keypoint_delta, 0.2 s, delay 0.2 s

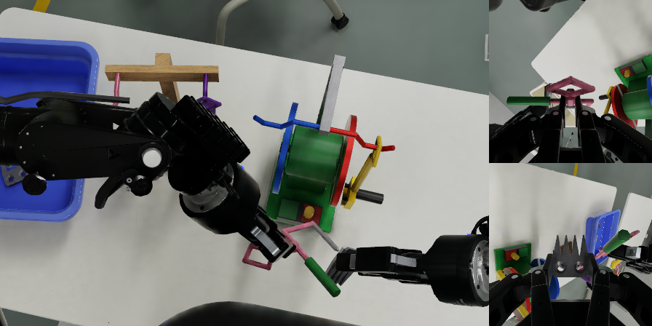R 139 719 139, -71 68 17, -69 -72 1, 46. L 46 702 160, 52 83 -20, -48 47 74, 14. Camera 1034, 0 93 36, 100 0 0

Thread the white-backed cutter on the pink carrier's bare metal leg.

R496501499467466500530532499 L500500500507494490494506510
